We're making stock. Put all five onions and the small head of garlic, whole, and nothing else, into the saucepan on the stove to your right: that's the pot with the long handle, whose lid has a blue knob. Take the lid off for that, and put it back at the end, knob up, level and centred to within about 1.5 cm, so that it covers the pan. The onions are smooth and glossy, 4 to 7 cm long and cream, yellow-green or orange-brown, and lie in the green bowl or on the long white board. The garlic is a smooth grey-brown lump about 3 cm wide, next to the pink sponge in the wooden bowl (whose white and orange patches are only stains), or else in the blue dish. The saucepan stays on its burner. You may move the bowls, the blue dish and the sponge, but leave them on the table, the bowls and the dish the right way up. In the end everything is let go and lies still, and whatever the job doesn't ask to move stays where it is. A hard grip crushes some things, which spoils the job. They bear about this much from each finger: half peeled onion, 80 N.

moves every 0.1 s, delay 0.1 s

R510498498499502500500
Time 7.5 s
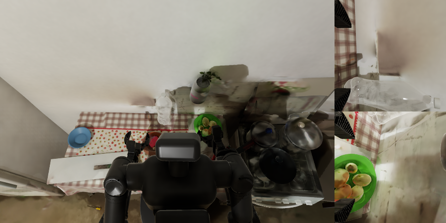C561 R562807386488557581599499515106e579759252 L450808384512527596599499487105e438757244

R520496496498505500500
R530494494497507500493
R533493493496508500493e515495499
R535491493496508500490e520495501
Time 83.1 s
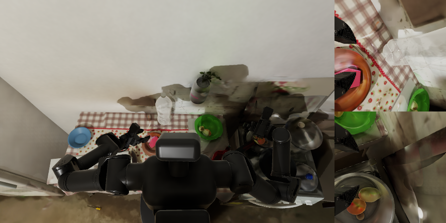C561 R627797383513589544591507459065e620745281 L459823384550570552572500430055e384732295

R464508505501492501500
R465513504500493502506
R464514505501493502500
R466515505501493502505
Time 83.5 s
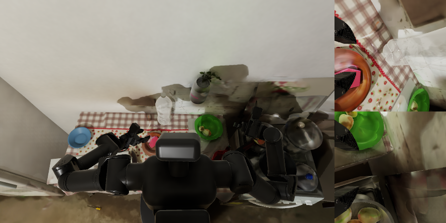C561 R614802385507588546595509469071e618747281 L459823384550570552572500430055e384732295

R465517503500493503500
R467518503500493503505
R467519503500494503500
R468520502499494503500
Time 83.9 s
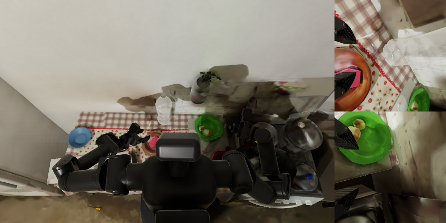C561 R601809387500588547597512478076e615750282 L459823384550570552572500430055e384732295

R468521502499494504500
R470522502500494503500
R470523501500495503500
R469523500499495504506
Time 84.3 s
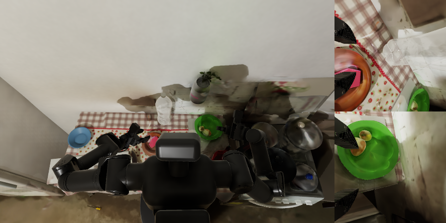C561 R589817388492588547598516485077e612753284 L459823384550570552572500430055e384732295

R470523500499495504506
R482515500499497502505
R484513499499497502500
R485513500499497502500
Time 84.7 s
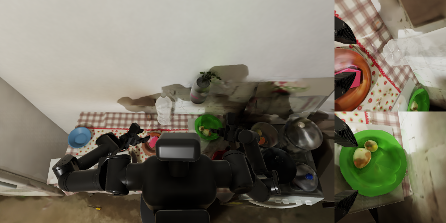C561 R581823388487588545597520490082e609755285 L459823384550570552572500430055e384732295

R484514499499497502500
R489510500
R491508499500499501500
R491508499499498501500
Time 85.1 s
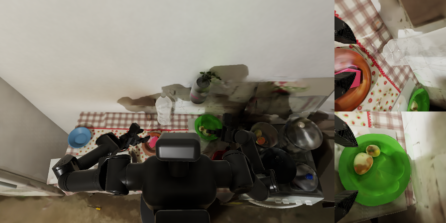C561 R576827388483588545597522493082e608756286 L459823384550570552572500430055e384732295

R492508499
R493506500
R494506499500499501500
R494506499
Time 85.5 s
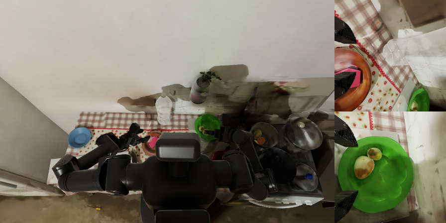C561 R573830388482588544597523495082e607757287 L459823384550570552572500430055e384732295

R495506499499499501500
R496505499
R499502499
hold
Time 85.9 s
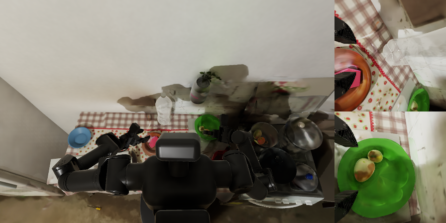C561 R571831388481588543597524495082e606758288 L459823384550570552572500430055e384732295

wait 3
R498510503500502500500
R497519508500503499500
R494523510499503500500
R495519510
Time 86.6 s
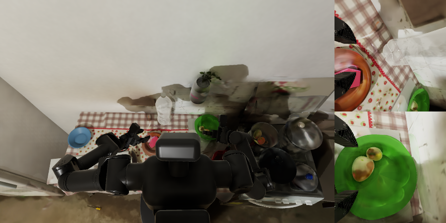C561 R570837390483588544597523492082e604759289 L459823384550570552572500430055e384732295

R497516509
R498512506500501499500
R497510505
R497509504
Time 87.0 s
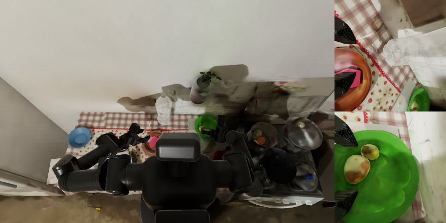C561 R569842394484588544597522491082e601761292 L459823384550570552572500430055e384732295

R499509503
R499508503
R499508503
R499508502
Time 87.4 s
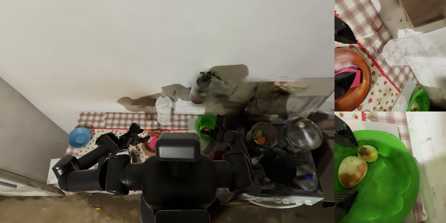C561 R569845395484588544597522491082e600761294 L459823384550570552572500430055e384732295

R499506502
R500505500499500500460
R500504498499500500460
R501505496499500500460
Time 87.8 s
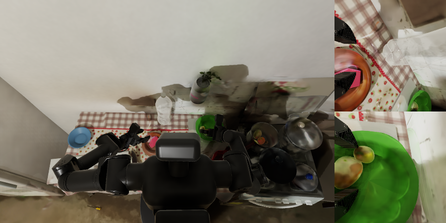C561 R568845397483588545597524491062e599761295 L459823384550570552572500430055e384732295

R503507494498500499460
R501503497499500500460
R501503497499500499460
R501503497499500499460
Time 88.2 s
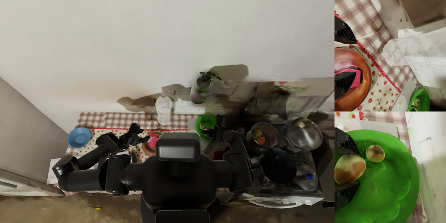C561 R568846396483588544597523491053e599761295 L459823384550570552572500430055e384732295

R501503497
R501503497
R501503497
R501503497
R501503497
R501503497
R501503497
R501503497
R502492495
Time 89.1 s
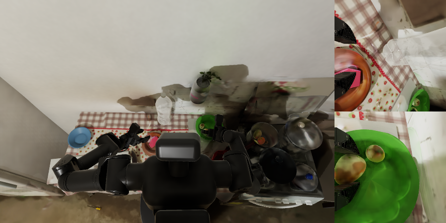C561 R568846396483588544597523491053e600761295 L459823384550570552572500430055e384732295

R502480494
R509470498501501499490
R516466501502503499490
R524470502502505498490
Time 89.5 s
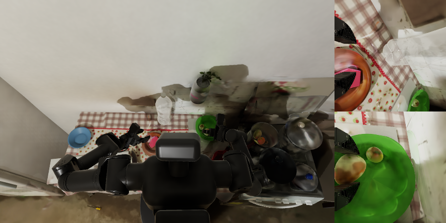C561 R570838394485589543597522489053e601761293 L459823384550570552572500430055e384732295

R529473504502506497490
R531474504502506496490
R530474504502506496490
R530474503502506496490
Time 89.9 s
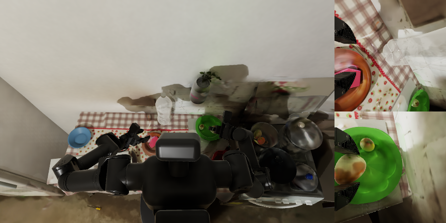C561 R582827395493588546597517481053e604759290 L459823384550570552572500430055e384732295

R530475503502506496490
R530475503503506497490
R530474503503506497490
R531475502502506496490e502498499
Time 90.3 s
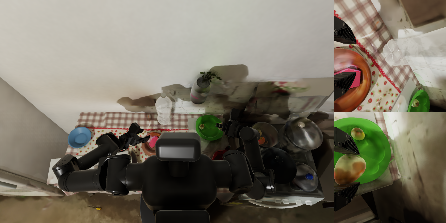C561 R592819395500588548596514474053e606758288 L459823384550570552572500430055e384732295

R531475503502506496490e502499501
R530475503502506497490
R532475502502506497490
R533476501502507497490
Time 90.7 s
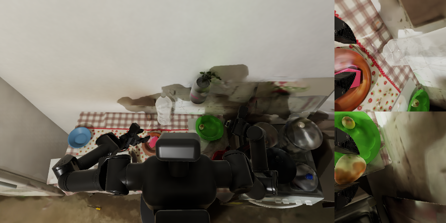C561 R606809395509586549593510466053e608756288 L459823384550570552572500430055e384732295

R533478499501507497490
R533480496501506497490
R535481495501507497490
R536484493501507498490
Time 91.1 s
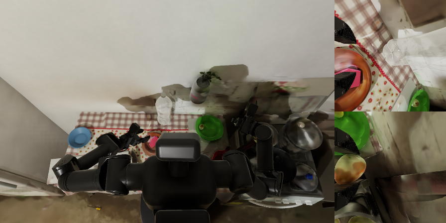C561 R617802394516586549591507458053e611754287 L459823384550570552572500430055e384732295

R535486492500507498490
R536490488500507498490
R535492487500507499490
R536496485498508500490
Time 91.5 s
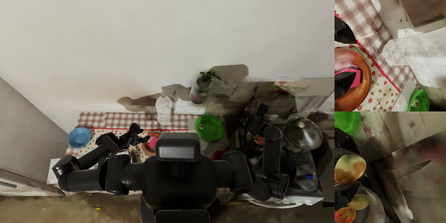C561 R632797390523585547586505449053e614751285 L459823384550570552572500430055e384732295

R536498485498508500490
R536504486497509501490
R535509487496510502490
R532514489496510502490
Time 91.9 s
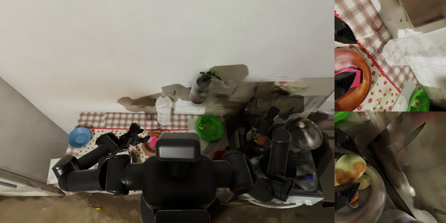C561 R646799384527588539579503438053e616749284 L459823384550570552572500430055e384732295

R530517491495511503490
R526523493494511505490
R523524496495510505490
R513515499497506503490
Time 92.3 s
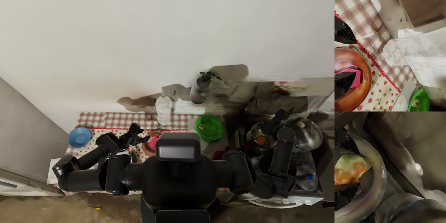C561 R657808380528592528568502427053e618747288 L459823384550570552572500430055e384732295

R511513499497505502490
R512514499497506502490
R512515498497506503490
R508510500498504502490
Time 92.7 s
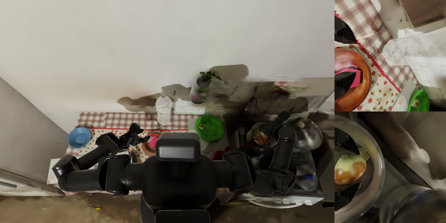C561 R661815379526594522563501422053e619747292 L459823384550570552572500430055e384732295

R507507501
R504507502500501501490
R503507501499501501490
R503506501
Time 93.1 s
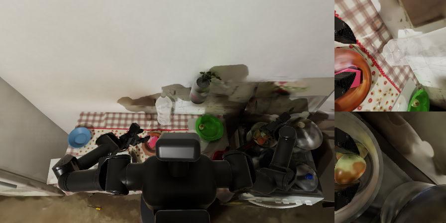C561 R663818378525595519561500421053e619746295 L459823384550570552572500430055e384732295

R503505502500501500490
R504505501500502500490
R503505501
R502503502
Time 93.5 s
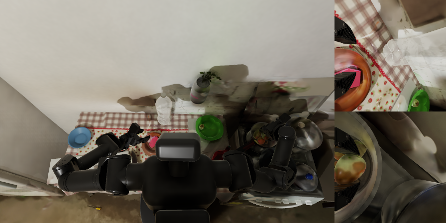C561 R664821378525595518560499420053e619746296 L459823384550570552572500430055e384732295

R500501502500500501514
R500499502500500501513
R501498502500500500512
R501498502500500500505
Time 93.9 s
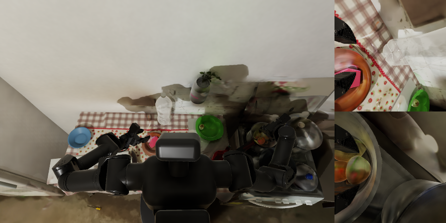C561 R664821378525595518560500420062e619746296 L459823384550570552572500430055e384732295

R501498501
R500499501
hold
hold
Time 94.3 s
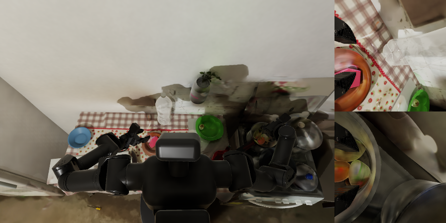C561 R664821379525595518560500420065e619745296 L459823384550570552572500430055e384732295

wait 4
R499489500
R499478500501499500500
R494470504503494500500
R489469504504490500500
R482472506505487500500
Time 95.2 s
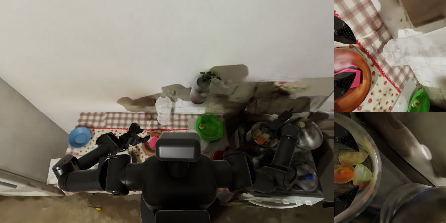C561 R661812379522595521564502423065e620745295 L459823384550570552572500430055e384732295

R479476507505486500500
R474481510505486501500
R472483511505487500500e507492490
R470487512504488499500e506492490
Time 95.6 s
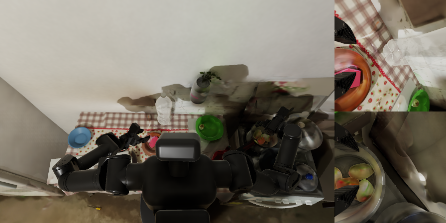C561 R650802384515593534579510439065e622743291 L459823384550570552572500430055e384732295

R470491510503488499500
R467493512503489500500
R468492513503490499500
R466494513503489499500e503496500
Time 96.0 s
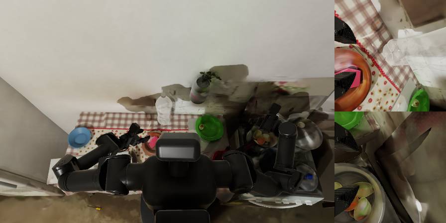C561 R637799389510591540587511452065e623742290 L459823384550570552572500430055e384732295

R466495513503489500500e505494500
R467501510501489500500
R466505510501489501500
R465507509501489502500
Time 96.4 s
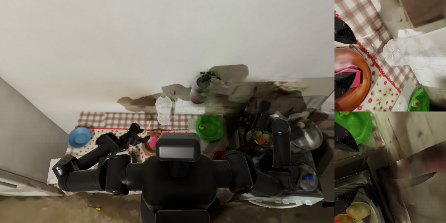C561 R625798393504590543593513465065e623741291 L459823384550570552572500430055e384732295

R465509508501488503500e503496506
R466512507500488503500e504494507
R469513506499489503500
R468515505499489504500
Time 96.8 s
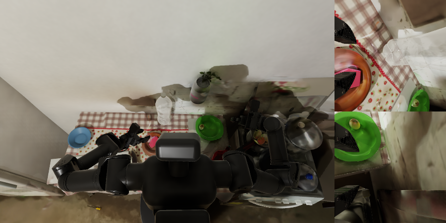C561 R609803396491590544597518482065e623741294 L459823384550570552572500430055e384732295

R469516504499488504500
R468518504499488504500
R468519504499489505500e501496514
R469519503498489505500e501495515
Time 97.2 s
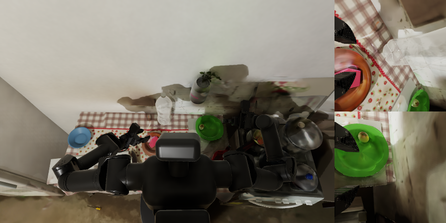C561 R596810398478589540597525498065e622741300 L459823384550570552572500430055e384732295

R473521501498489504500
R471520502498489504500
R470521502498489505500
R470521502498489505500
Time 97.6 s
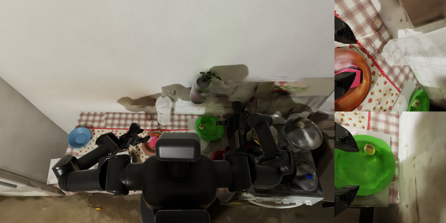C561 R584818399466588533594531513065e621741306 L459823384550570552572500430055e384732295

R472521502498490505500
R482512501498494503500
R486511501498494502500
R486512502499494503500
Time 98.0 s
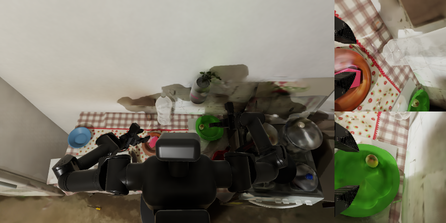C561 R577824399459587527591536521065e618742311 L459823384550570552572500430055e384732295

R484513501499494503500
R489509500499496502500
R491506501499497501500
R492506501500497501500
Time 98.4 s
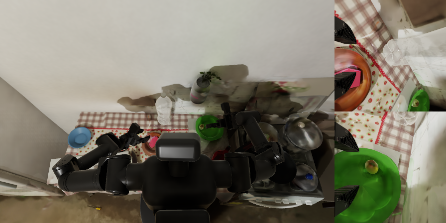C561 R571829399454586523588540527065e616743315 L459823384550570552572500430055e384732295

R492506501500497501500
R495506500499498501500
R495505501499498501500
R495504501500498501500
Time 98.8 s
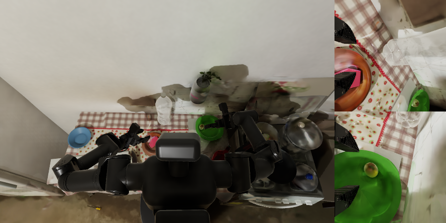C561 R568831399452585520586541530065e614743317 L459823384550570552572500430055e384732295

R494504500500498501500
R497503500
R499501501
R500500501
